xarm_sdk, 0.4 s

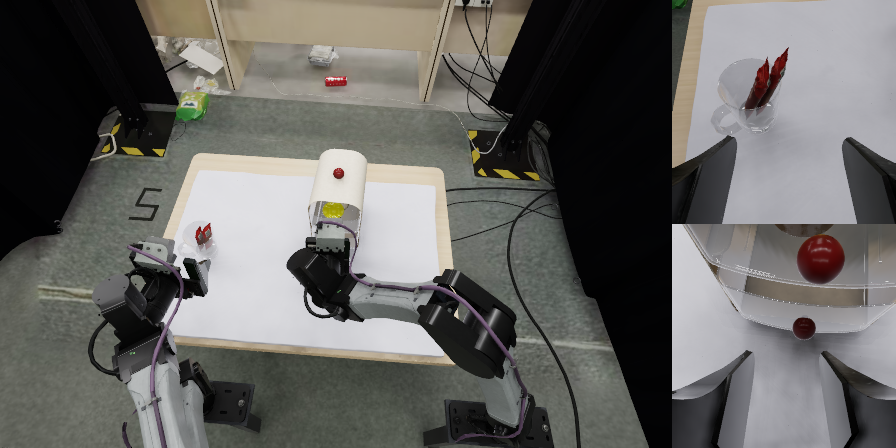R 344 69 68, 92 5 -40, 6 -100 0, 45. L 248 357 170, 97 -9 -21, -9 -100 1, 74. Camera -88 25 880, 54 3 -84, 7 -100 1
right.set_servo_cartesian([343.7, 69.5, 68.0, -179.6, -66.5, 2.9])
right.set_gripper_position(443)
left.set_servo_cartesian([247.7, 357.0, 170.1, 178.4, -77.9, -3.5])
left.set_gripper_position(719)

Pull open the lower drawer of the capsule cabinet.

right.set_servo_cartesian([362.3, 65.9, 58.0, -183.3, -67.4, 5.0])
right.set_gripper_position(446)
left.set_servo_cartesian([247.8, 357.0, 170.4, 178.8, -78.0, -3.9])
left.set_gripper_position(727)
